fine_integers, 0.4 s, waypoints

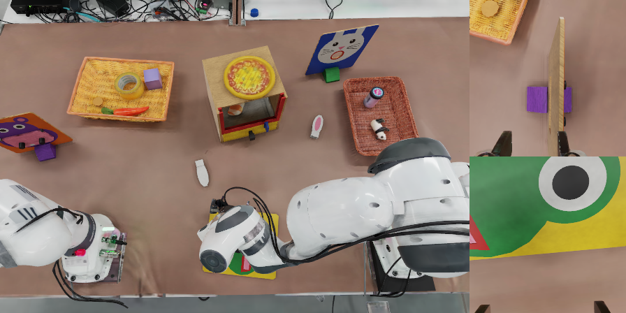R 108 27 48, 59 -15 -80, 22 98 -3, 84. L 348 802 296, 6 -19 -98, -97 -26 -1, 40. Camera -98 23 1034, 35 0 -94, -1 -100 -1
10795,2652,4778,2643,24820,-1245,8389,34846,80150,29575,23948,-18346,2524,3974

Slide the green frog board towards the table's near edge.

12130,3567,1965,2635,23938,-1083,8430,34152,79789,29873,23544,-18328,2803,4022
